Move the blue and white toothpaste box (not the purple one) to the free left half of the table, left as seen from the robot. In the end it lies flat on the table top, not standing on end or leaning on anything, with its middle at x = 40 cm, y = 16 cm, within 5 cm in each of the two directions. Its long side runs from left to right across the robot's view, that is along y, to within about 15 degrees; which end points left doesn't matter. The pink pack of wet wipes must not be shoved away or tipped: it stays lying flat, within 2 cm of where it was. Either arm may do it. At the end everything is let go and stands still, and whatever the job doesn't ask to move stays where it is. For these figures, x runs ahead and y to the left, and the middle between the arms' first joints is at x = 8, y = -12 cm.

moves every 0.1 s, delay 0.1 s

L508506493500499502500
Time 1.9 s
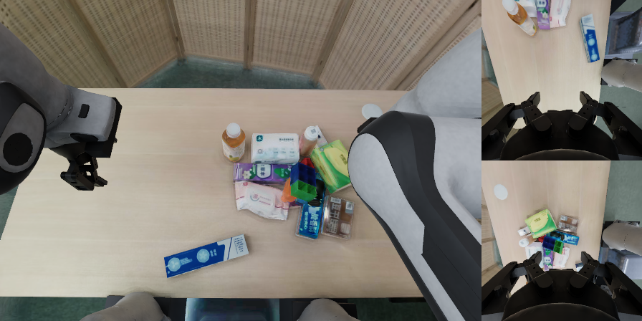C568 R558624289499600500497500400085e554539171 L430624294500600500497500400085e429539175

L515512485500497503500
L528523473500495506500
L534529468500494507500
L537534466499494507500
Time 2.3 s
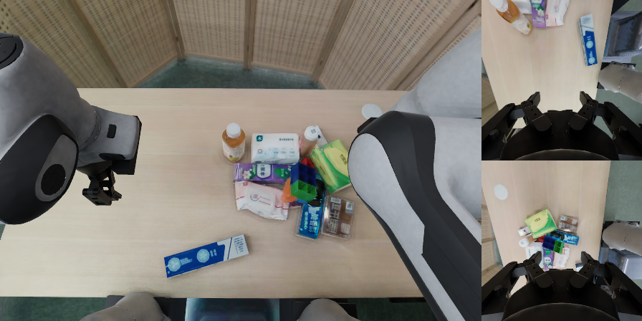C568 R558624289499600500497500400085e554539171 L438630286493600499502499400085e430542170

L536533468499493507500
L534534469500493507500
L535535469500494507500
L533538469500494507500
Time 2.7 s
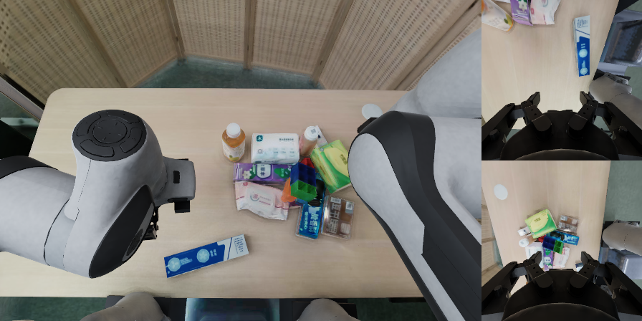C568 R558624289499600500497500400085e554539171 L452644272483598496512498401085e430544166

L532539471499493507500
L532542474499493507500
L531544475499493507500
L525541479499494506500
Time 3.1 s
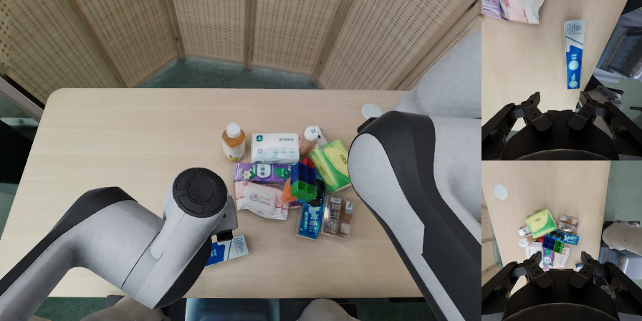C568 R558624289499600500497500400085e554539171 L465661260472596493521499402085e433540173

L522538482499495505500
L516530489500497503500
L512526492
L507516496
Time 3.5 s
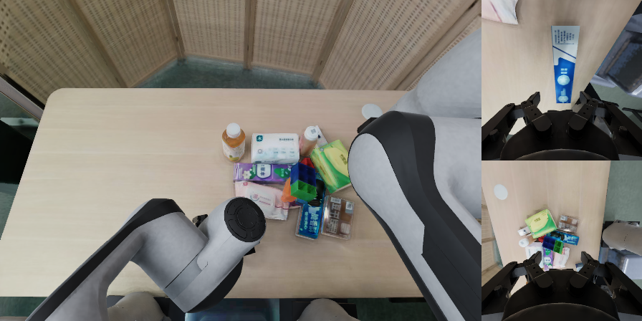C568 R558624289499600500497500400085e554539171 L473676253467594491527500404085e441535188

L503510498
L501504500
L501502500
hold
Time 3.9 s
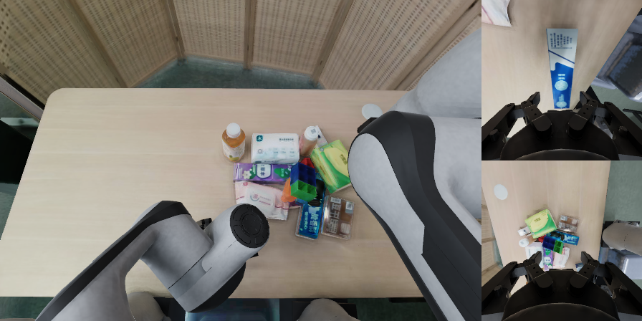C568 R558624289499600500497500400085e554539171 L474679252467594491527500404085e443534194

hold
L501516501
L501531501
L501533500
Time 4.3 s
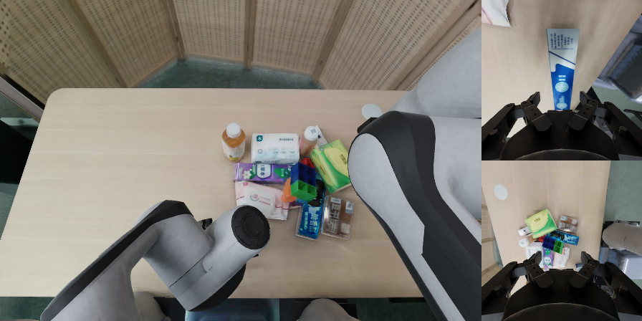C568 R558624289499600500497500400085e554539171 L474683252466594491527501404085e444534198

L501524502
L500518503
L501515500
L500511500
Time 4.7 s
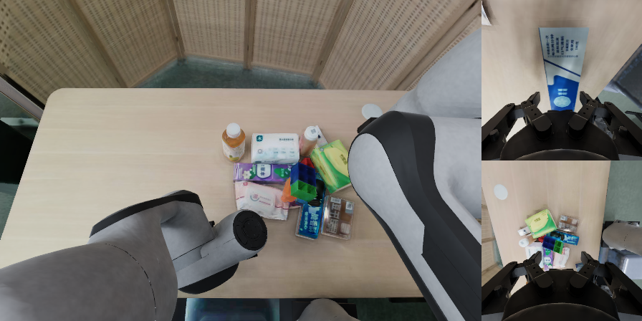C568 R558624289499600500497500400085e554539171 L474693252467594491527500404085e446534220

L499503503500501500460
L500500500501501501460
L500500499500500500460
L499500500500500500460
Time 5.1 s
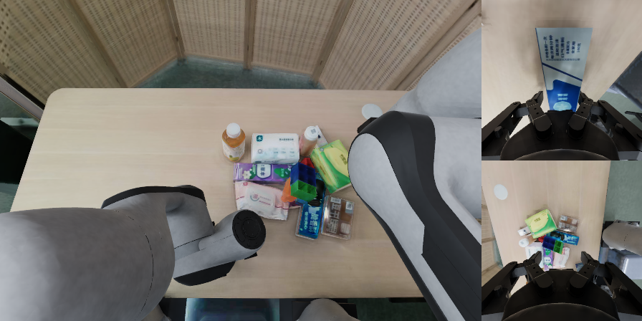C568 R558624289499600500497500400085e554539171 L475695252467594491527500404067e445535227

L499500500500500500460
L498500500500500501460
L498499499500500500460
L498500499500500500460
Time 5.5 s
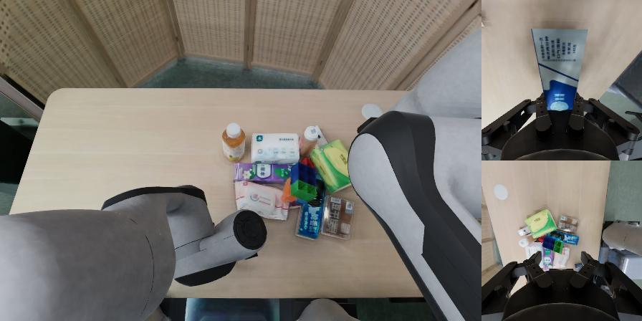C568 R558624289499600500497500400085e554539171 L475695252467594491526500404045e445535227

L498500499500500500460
hold
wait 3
L498487500
L497474501
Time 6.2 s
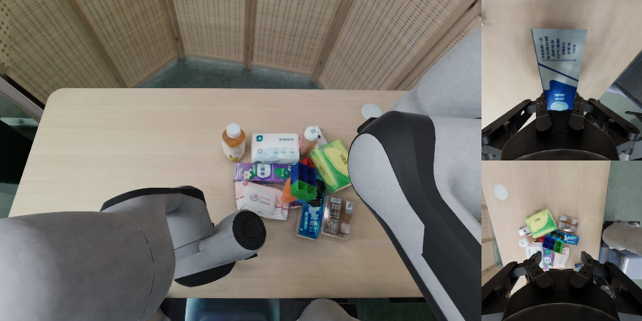C568 R558624289499600500497500400085e554539171 L474694252467594490527499404045e445534223

L494465505
L494466504
L496484502
L498495502
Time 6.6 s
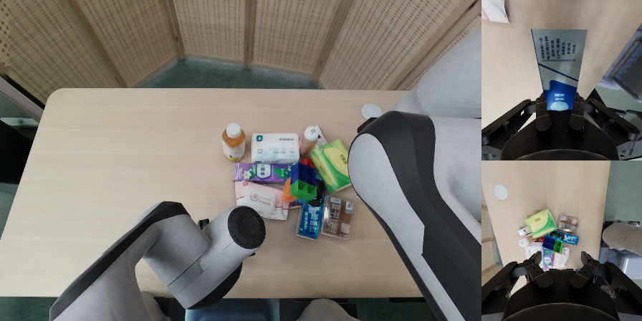C568 R558624289499600500497500400085e554539171 L472682253466594492526501404046e446534197

L502501499
L502500500
L502500500
hold
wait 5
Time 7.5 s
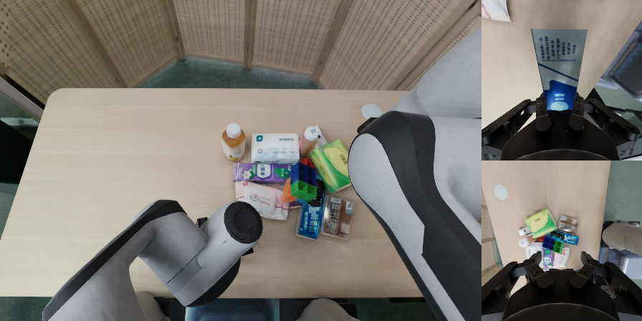C568 R558624289499600500497500400085e554539171 L472682254467594491526500404046e446534196

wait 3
L492498510500501500490
L484496520500503500490
L470495534500505500490
L462495540500507500490
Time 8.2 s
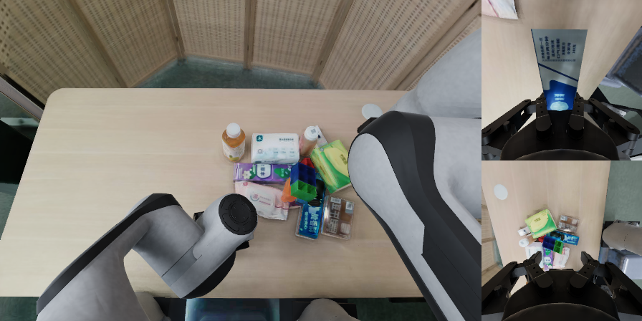C568 R558624289499600500497500400085e554539171 L468681259467594492523500403046e446534198

L457496541500507500490
L457497539500507500490
L456499535500507500490
L455501533500507500490
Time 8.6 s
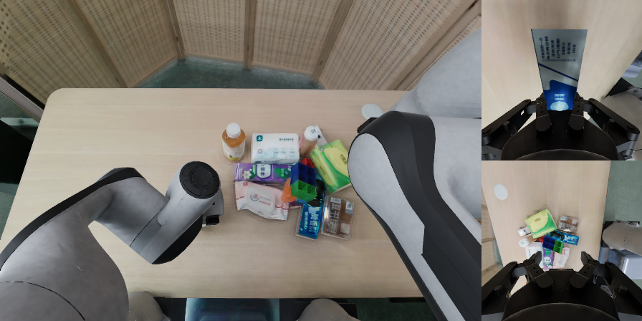C568 R558624289499600500497500400085e554539171 L450679275466594495514500401046e446533204

L453504530500507500490
L452507527500507500490
L459513520500506499490
L465517515500505499490
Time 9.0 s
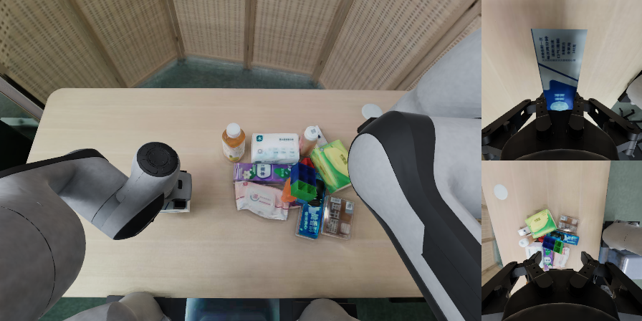C568 R558624289499600500497500400085e554539171 L431681286465594498504499400046e442533215

L480521508
L489522506
L498518504
L499513502
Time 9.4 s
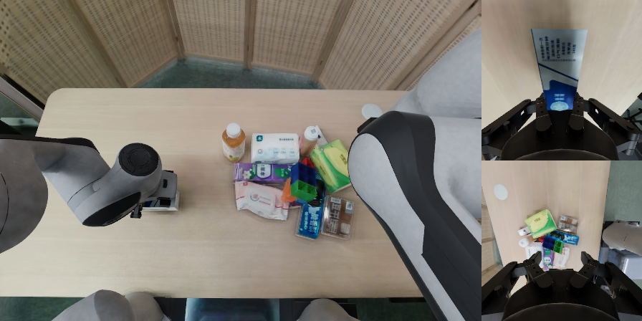C568 R558624289499600500497500400085e554539171 L423690289466594499501499400046e430534230

L498507501
L499506500
L500504501
L500503501
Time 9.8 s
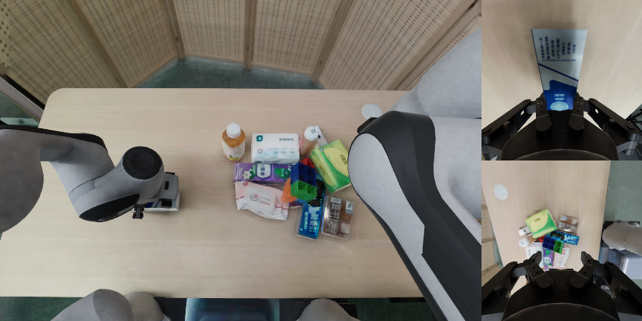C568 R558624289499600500497500400085e554539171 L423693290466594499501499400046e425536236

hold
hold
hold
hold
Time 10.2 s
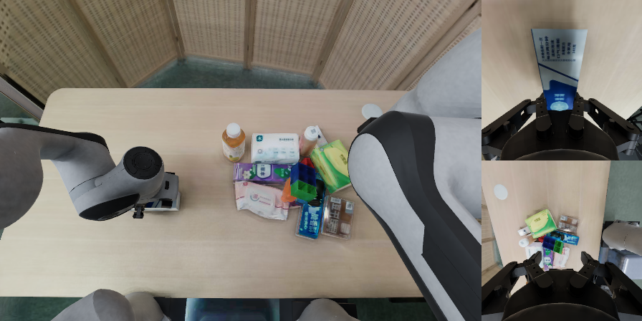C568 R558624289499600500497500400085e554539171 L423694290466594499501500400046e424536237

L500501500
L500502500
L500502500500500500539
L500501500500500500539
L500500500501500501539
L500500500501500501532
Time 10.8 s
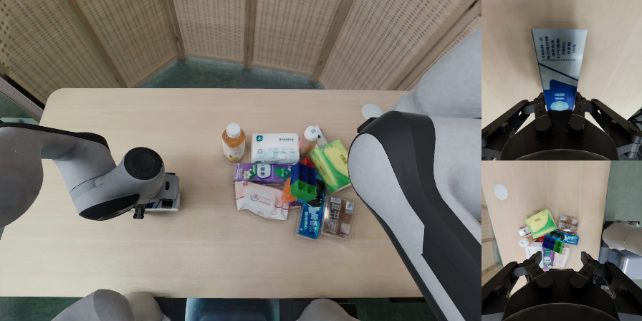C568 R558624289499600500497500400085e554539171 L423695290466594499501500400057e423536237

L500500500500500500522
L500500500499500499513
hold
hold
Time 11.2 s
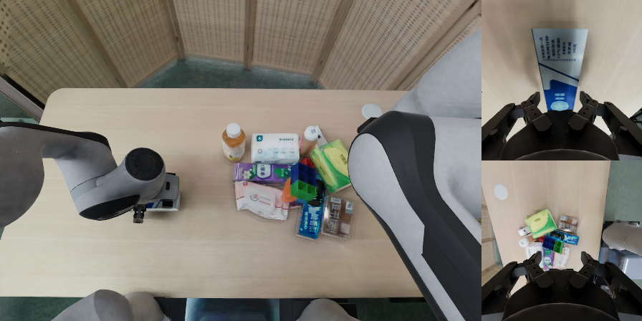C568 R558624289499600500497500400085e554539171 L423694290465594500501500400084e423536237

hold
hold
hold
hold
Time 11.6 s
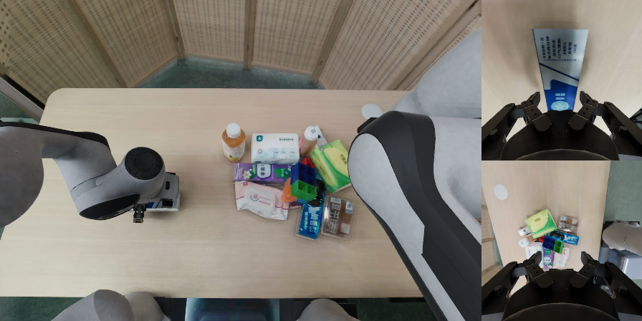C568 R558624289499600500497500400085e554539171 L423694290466594499501500400084e423536237

hold
hold
L500485500
L500471500
L498454500
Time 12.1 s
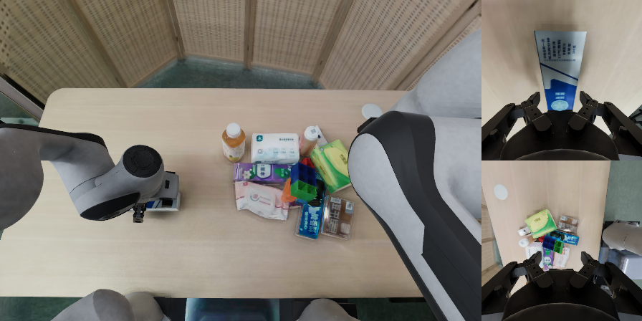C568 R558624289499600500497500400085e554539171 L423691290467594499501499400084e427536233

L501451497
L503459497e534500437
L502465499e516502450
L500485499
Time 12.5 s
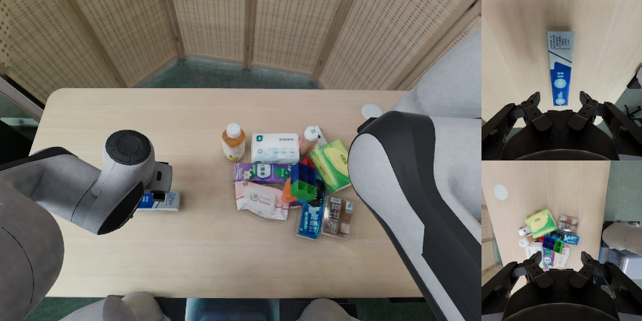C568 R558624289499600500497500400085e554539171 L423674290465594500500500400084e445533210

L500498499
hold
hold
hold
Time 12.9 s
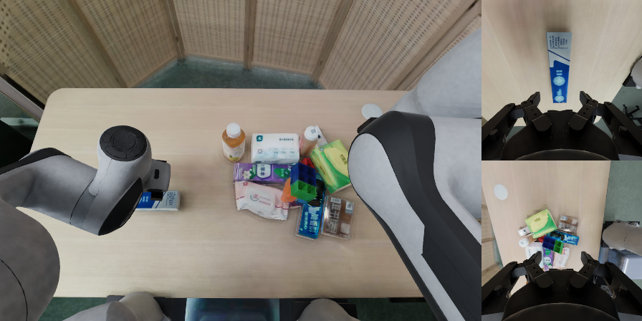C568 R558624289499600500497500400085e554539171 L423672290466594499501499400084e446533205

hold
hold
hold
hold
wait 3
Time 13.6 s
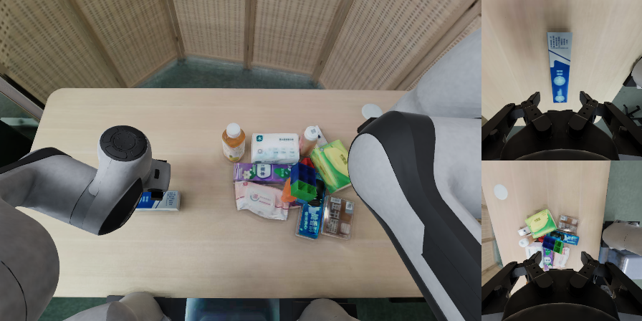C568 R558624289499600500497500400085e554539171 L423672290466594499501500400084e445533205

hold
hold
hold
hold
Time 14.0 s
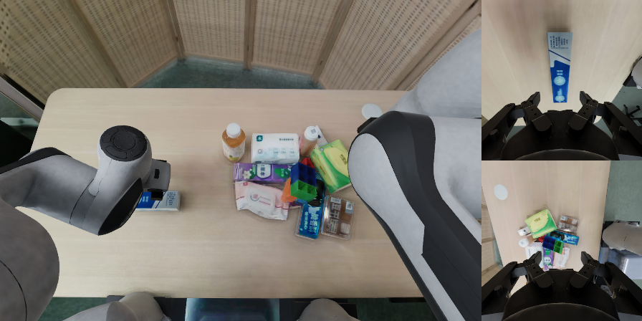C568 R558624289499600500497500400085e554539171 L423672290466594499501500400084e445533205

done
